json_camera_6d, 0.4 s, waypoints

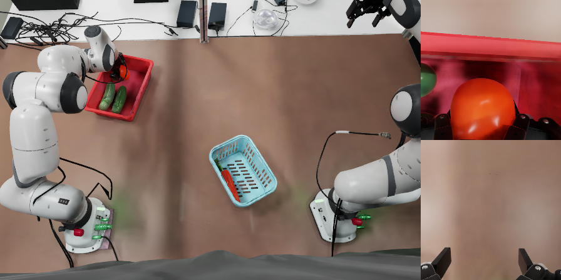R 553 -419 971, 2 44 90, 100 -7 1, 88. L -467 -351 1402, 2 25 97, 17 -95 24, 63. Camera 1182, 1 -40 -92
{"right": {"position": [0.553, -0.419, 0.971], "rotation": [-0.064, -0.897, 0.437, 0.998, -0.066, 0.011], "gripper": 0.088}, "left": {"position": [-0.467, -0.351, 1.402], "rotation": [-0.985, -0.164, 0.059, 0.174, -0.955, 0.241], "gripper": 0.063}}

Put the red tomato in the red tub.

{"right": {"position": [0.553, -0.419, 0.971], "rotation": [-0.064, -0.897, 0.437, 0.998, -0.065, 0.011], "gripper": 0.088}, "left": {"position": [-0.467, -0.352, 1.402], "rotation": [-0.984, -0.168, 0.060, 0.177, -0.955, 0.239], "gripper": 0.076}}
